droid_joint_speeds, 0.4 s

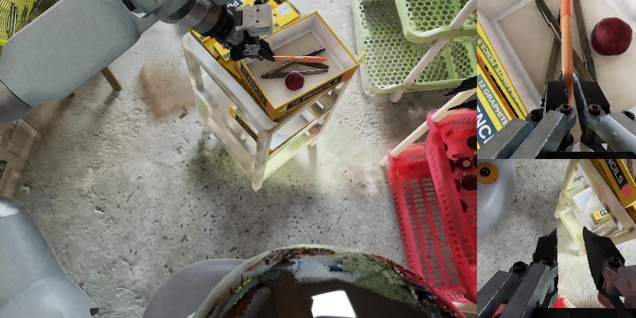R joints -80 -47 34 82 83 26 -82, 433 -280 699, -5 63 -78, 97 23 12, 22. L joints -32 -47 52 -87 -44 37 56, 556 17 596, 15 -62 -77, -99 -8 -14, 8. Camera 115 38 1232, 32 3 -95, 11 -99 0

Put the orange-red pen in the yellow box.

[0.00, 0.00, 0.00, 0.00, 0.00, 0.00, 0.00, 0.76, 0.00, 0.01, 0.00, -0.02, 0.00, 0.00, -0.03, 0.75]
